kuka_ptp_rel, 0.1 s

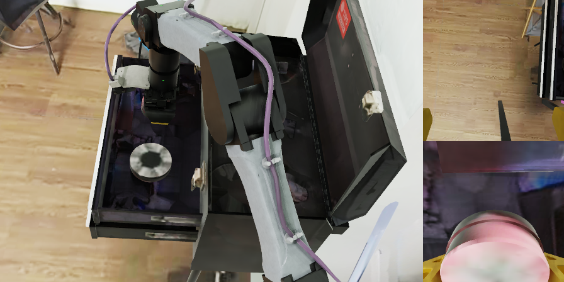R joints 22 146 121 -63 0 -63, 459 -48 -24, 4 1 -100, 100 -9 4, 58. L joints 12 77 97 -82 5 12, 279 273 299, 47 1 -88, -2 -100 -1, 93. Camera -121 -3 700, 55 -17 -82, -9 -99 14

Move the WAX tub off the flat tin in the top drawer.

R: PTP_REL {A1 0.02, A2 0.15, A3 -0.22, A4 0.42, A5 0.02, A6 -0.07}
R: GRIP(45.3)
